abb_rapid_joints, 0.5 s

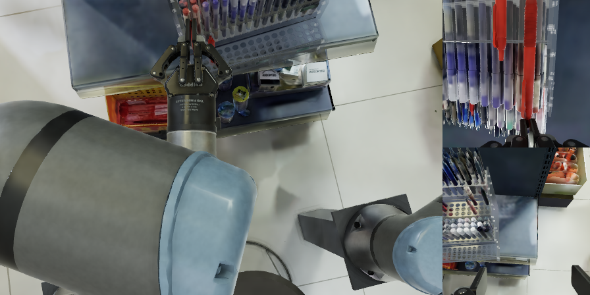R joints -72 -54 -112 -76 81 15, 381 -359 948, 47 0 -88, 3 -100 2, 88. L joints -123 -129 -137 90 110 -180, 431 -21 759, 97 -22 6, 22 98 -2, 7. Camera 157 -3 1292, 14 -4 -99, -23 -97 0
T_ROB_R: MoveAbsJ [-71.5,-54.4,-112.5,-76.4,81.4,14.6], vmax, fine, tool0;
T_ROB_R: g_MoveTo 87.6;
T_ROB_L: MoveAbsJ [-122.9,-129.0,-137.2,89.7,109.9,-180.3], vmax, fine, tool0;
T_ROB_L: g_MoveTo 6.8;

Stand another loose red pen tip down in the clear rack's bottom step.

T_ROB_L: MoveAbsJ [-122.5,-136.1,-135.7,95.9,109.6,-179.9], vmax, fine, tool0;
T_ROB_L: g_MoveTo 0.0;
